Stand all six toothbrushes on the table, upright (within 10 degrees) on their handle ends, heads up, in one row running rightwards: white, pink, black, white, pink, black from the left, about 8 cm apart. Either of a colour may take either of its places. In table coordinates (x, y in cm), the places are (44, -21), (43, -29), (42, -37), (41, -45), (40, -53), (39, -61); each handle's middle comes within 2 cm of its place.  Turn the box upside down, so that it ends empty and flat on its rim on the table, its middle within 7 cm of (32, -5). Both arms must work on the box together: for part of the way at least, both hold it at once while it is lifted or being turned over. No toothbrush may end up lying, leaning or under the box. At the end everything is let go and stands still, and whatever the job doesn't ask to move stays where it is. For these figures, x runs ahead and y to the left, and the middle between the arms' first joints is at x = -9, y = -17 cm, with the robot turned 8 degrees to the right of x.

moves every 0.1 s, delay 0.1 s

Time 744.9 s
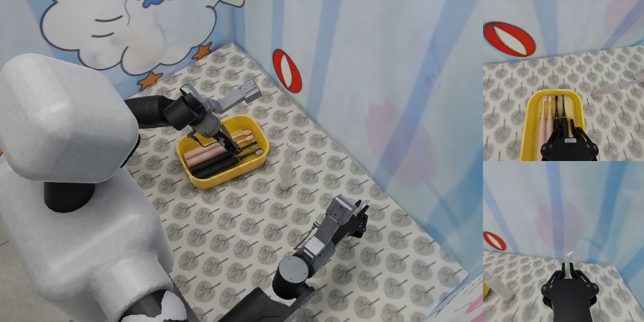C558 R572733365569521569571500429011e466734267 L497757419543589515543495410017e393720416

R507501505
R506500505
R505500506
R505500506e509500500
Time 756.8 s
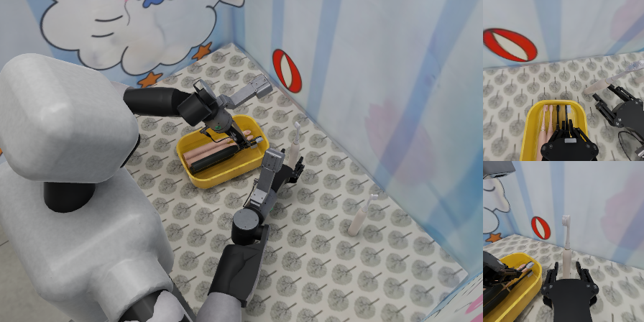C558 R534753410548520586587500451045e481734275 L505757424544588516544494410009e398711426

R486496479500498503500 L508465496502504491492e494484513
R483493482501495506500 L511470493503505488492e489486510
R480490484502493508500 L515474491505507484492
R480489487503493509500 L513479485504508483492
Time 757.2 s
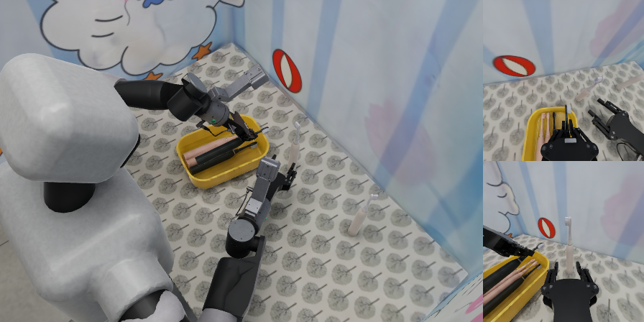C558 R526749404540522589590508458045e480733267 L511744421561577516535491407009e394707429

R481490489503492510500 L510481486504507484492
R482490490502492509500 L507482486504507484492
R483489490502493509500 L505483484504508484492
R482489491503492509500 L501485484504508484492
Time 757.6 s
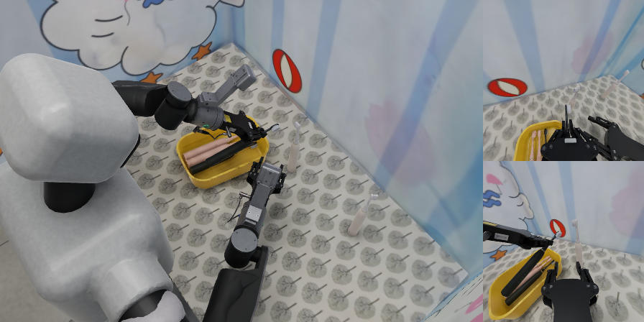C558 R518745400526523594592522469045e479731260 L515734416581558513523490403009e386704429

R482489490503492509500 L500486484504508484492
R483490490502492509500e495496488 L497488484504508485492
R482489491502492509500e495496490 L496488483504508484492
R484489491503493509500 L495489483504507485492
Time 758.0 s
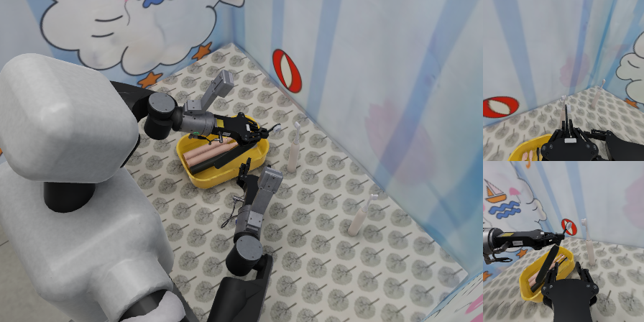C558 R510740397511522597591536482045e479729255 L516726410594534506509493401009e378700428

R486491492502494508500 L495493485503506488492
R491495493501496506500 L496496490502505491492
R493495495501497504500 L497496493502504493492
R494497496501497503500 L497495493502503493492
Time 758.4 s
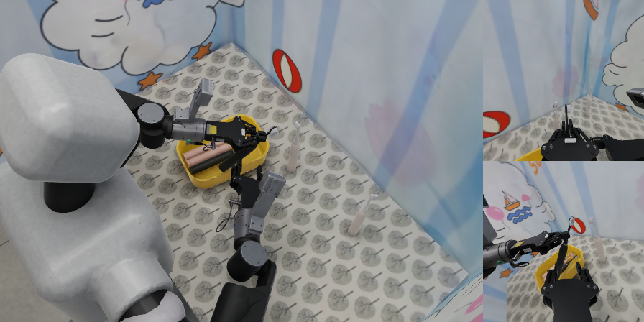C558 R505737394502520598589545489045e479728253 L514723405598518500500496400009e373699427

R494497497501497503500 L498496493501503494492e495504495
R496498497501498503500 L498498494501503495492
R496497498 L499495496501502494492
R498498498 L500498497500501497492
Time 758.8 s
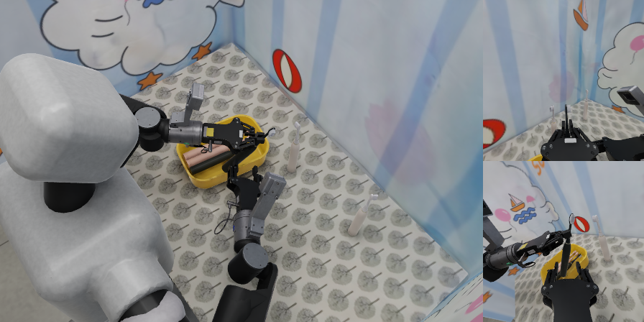C558 R503736393498518598588548493045e479727252 L514720403599509496496499400009e372699426

R498498498500499502500 L500498496500501497492
R497499498500498502500 L499496494501502496492
R498498499 L499497495500502496492
L500499497
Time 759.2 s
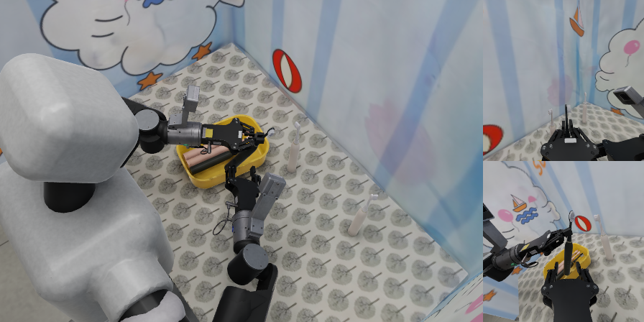C558 R501735393496518598587549494045e479727251 L513719402600505494494500400009e372700426

hold
hold
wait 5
R501501507
R502502514
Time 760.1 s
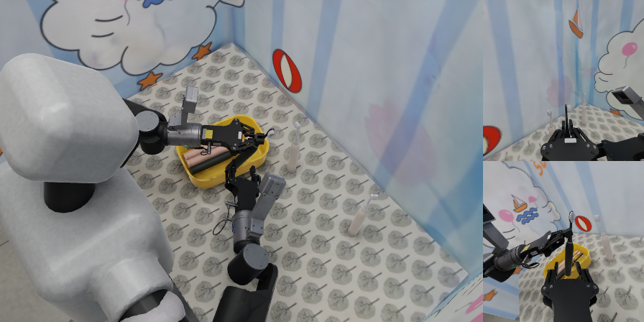C558 R502735394496518598587549494045e479728253 L513719401600504494494500400009e372700425

R502504523
R502504528
R502503525
R502502521
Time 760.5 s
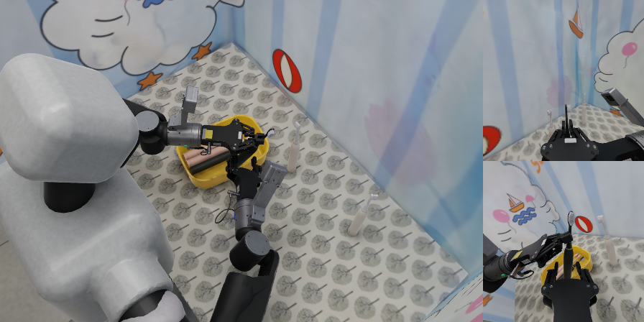C558 R503736403496518598587549494045e481730260 L513719401600504494494500400009e372700425

R501501512500500500460
R500500505500499500460
R499501501500500500468
R499501500500500500478
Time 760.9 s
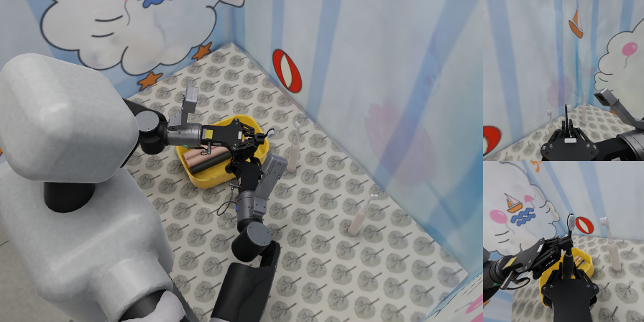C558 R503737406496518598587549495024e482732264 L513719401600504494494500400009e372700425

R499501500500500500478
R499500501500500500478
L500500500500500500516
L500500500500500500516
L500500500500500500512
hold
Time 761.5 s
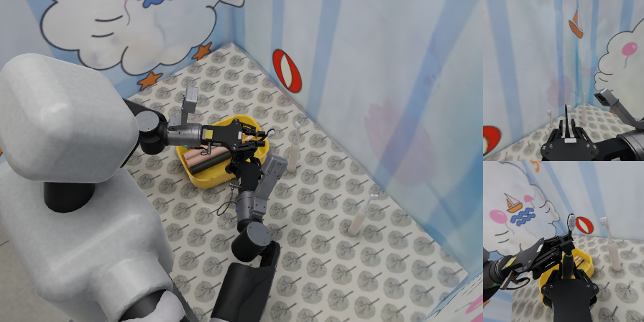C558 R503737406496518598587549495024e482732264 L513719401600504494494499400023e372700425

hold
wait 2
L494500500
L489500501
R506501493499502499490 L482504507500499503493
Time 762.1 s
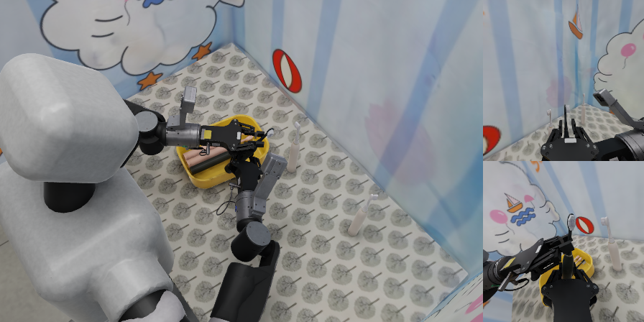C558 R503737406496518598587549495024e481731263 L511719401600504494494499400023e370698426

R513502487499503498490 L478508511500497506493
R521503479498505496490 L489512514500496508495
R526503475498507495490 L501514514499496509500
R527503473498508496490e491494480 L506513516498496509500
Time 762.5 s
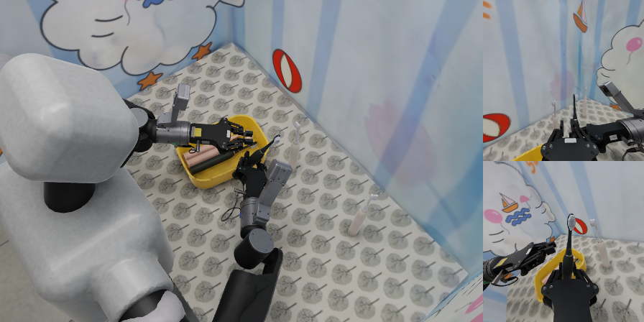C558 R510737399504520598589545488023e481730259 L507724406599515498499497400017e367693427

R516503482498505498490e492496488 L505506510499498505500
R516503483498505498490 L505506510500498504500
R522503478498506496490 L506511512499496507500
R527504473498507495490 L507512515499495508500
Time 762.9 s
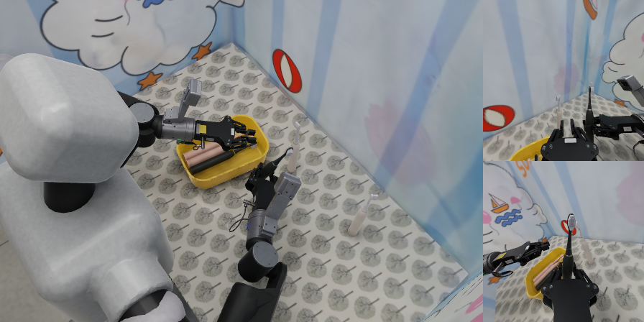C558 R519739391513522597589541479023e479728253 L509728410597524502503495400017e369694428

R519503480498505497490 L505506510499497505500
R519503480498505497490 L504506510499497505500
R523502476498507496490 L503510512499497507500
R527504473498508496490e490493486 L504510513499496507500
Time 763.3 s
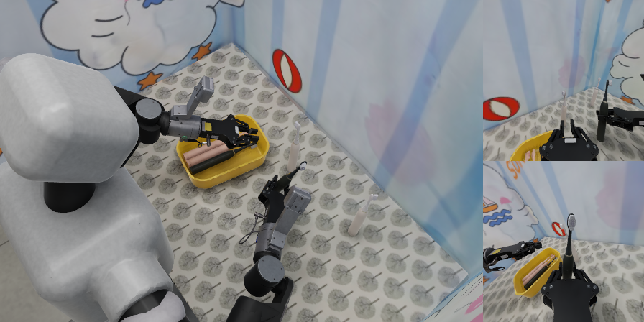C558 R528740382523524594589535470023e477725247 L510733413594534505508494400017e371696428

R517503481498505497490e491496492 L503506510499497505500
R518502481498505497490 L502506508499497505500
R523501477499506496490 L501509510499496507500
R527503473498508495490 L501509510499496508500
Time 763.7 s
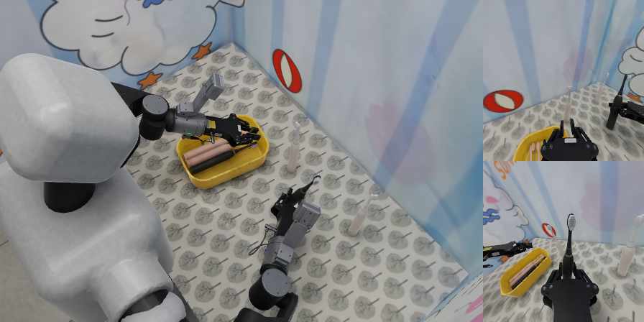C558 R536740374532524592587530462023e475723243 L511737417590543509513493401017e374697428

R518504480498505497490 L501505508499497505500
R518503481498505498490 L500505507499497505500
R523503476498507497490 L498509508499497507500
R527504473497508496490 L498508509499496508500
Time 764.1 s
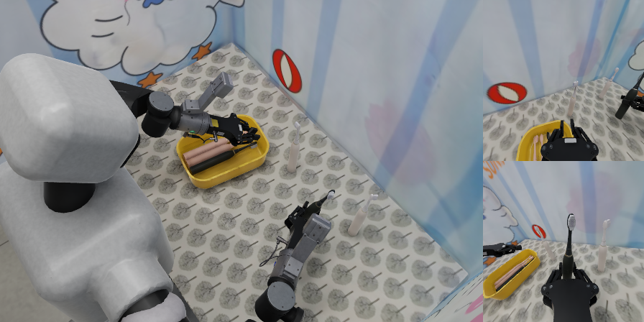C558 R545741365541525588585525453023e473720240 L510740419585551512518493402017e376699428

R518504481498505497490 L499505507499497505500e504508497
R519503481498505497490 L498504505499498505500e504508497
R523504476497506496490 L494509505498496507500
R528504472497507495490e491499498 L494508506498496508500
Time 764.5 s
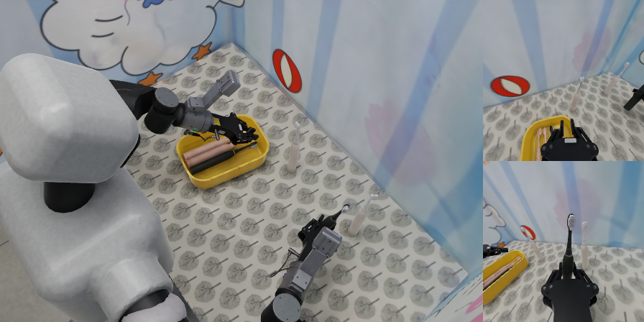C558 R554743356549525583582519446023e472719238 L508744421579560515524493403017e378702427

R519503480498505497490e492501500 L497505504499497505500
R519503480499506498490 L497504505500497505500
R523502477499507496490 L493508503499497507500
R527504472498508496490 L493507505498496508500
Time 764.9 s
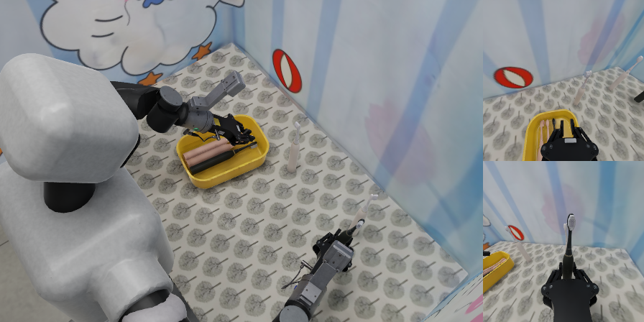C558 R563744348558524578578514438023e470718237 L506747422572567517528494404017e380704427

R518503481498505497490 L495504504499497505500
R519503481498505497490 L496503504500497505500
R524503477498507496490 L493507504499497507500
R529503472497508496490 L494507503498497508500
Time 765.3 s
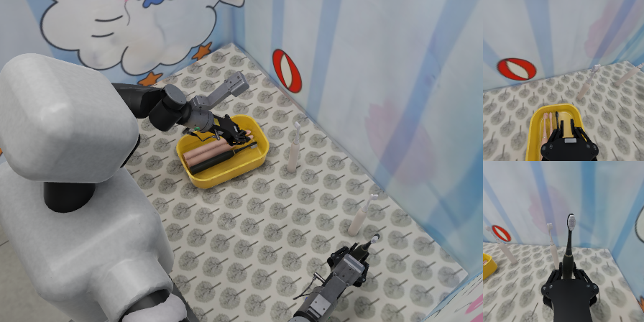C558 R571745339565523572572508431023e469718237 L503750423564575518533495406017e383706427

R519502481498505497490 L495504504499497505500
R523502486499505497490e502506508 L496504504499497505500
R530505488498506496490e507510512 L492507504498496508500
R536506486498507496490 L493507504499496508500
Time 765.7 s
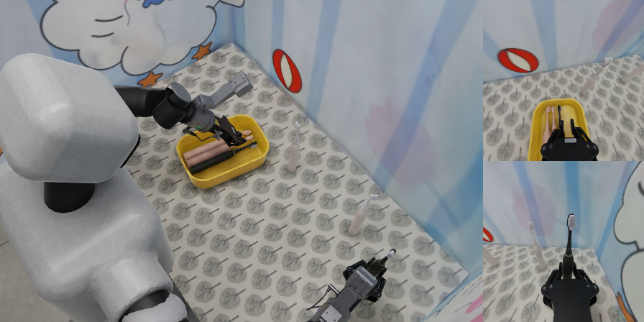C558 R581747332572523565567503426023e471719239 L499753424555582519538496408017e385707426

R524503492499504497490 L497504504500498504500
R520504502 L497504502499498504500
R521506508500501499490 L494506502499498505500
R522506509 L496504502499498504500
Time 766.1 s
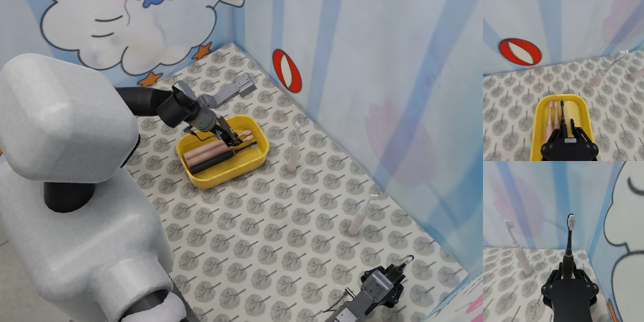C558 R591750331575522562564501423023e476722243 L498755425548585520542498409017e388708426

R518504508500501499490 L496504502499498504500e506493507
R514503506 L498503502500499503500e506491509
R511501504 L497502505501499503500
R508501504 L497501504
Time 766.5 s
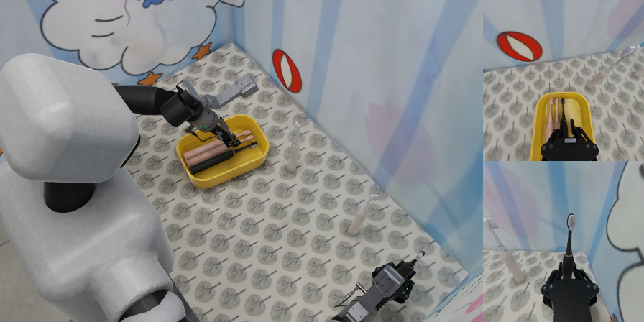C558 R597752334576521561563500422023e480724248 L496757425544588520543499410017e390707428

R506501505e503505509 L498501503500499502500
R506502505e502505509 L498502502
R506501503 Le502491508
R506501503 L499501501500500501500e502489509
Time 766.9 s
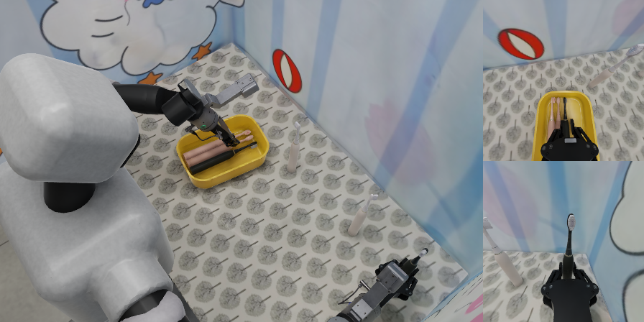C558 R599753335576521561563500422023e482726250 L496757425542588520544499410017e391707428

R505502504 L498501504500499502500
R504501503 L498501503
R502499502 L499500502
hold
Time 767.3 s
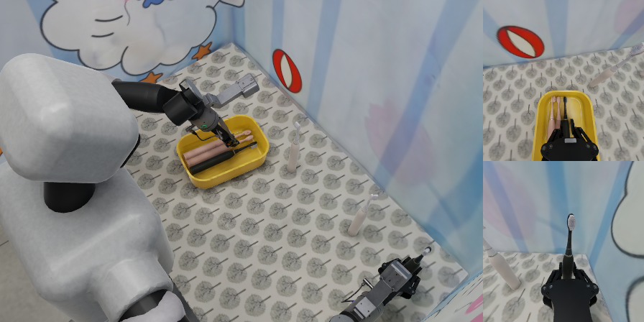C558 R600753336576521561563500422023e483726252 L495757426541589520545499411017e392705430

hold
hold
R500500500 L503505502
R500501500 L506510504
R500502500 L511521505
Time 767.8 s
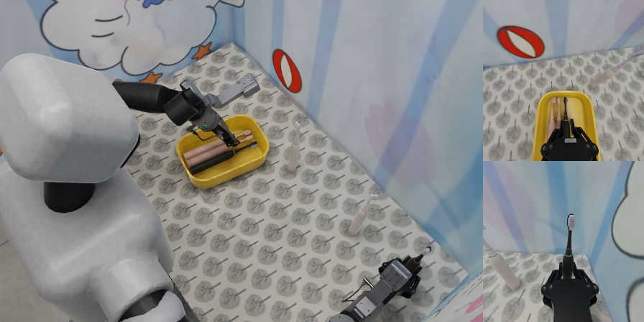C558 R600753336576521561563500422023e483726252 L497759427541589520545500411017e393706430

L516528507
L509520504
R500501500 L505515502
R500503500 L505516502
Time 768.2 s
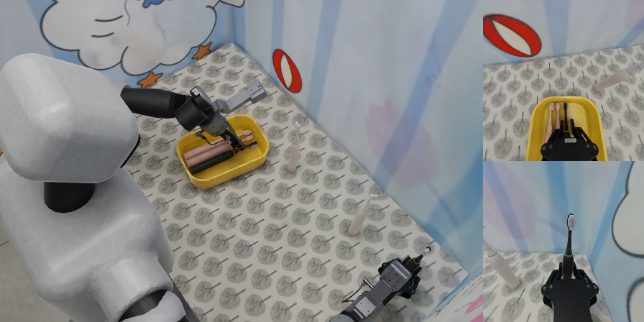C558 R600754336576521561563500422023e483726252 L501767429541589520545500411017e396708428

R500503500 L503517500
R500502500 L500514500
R500501500 L499512499
R500502500 L499510499
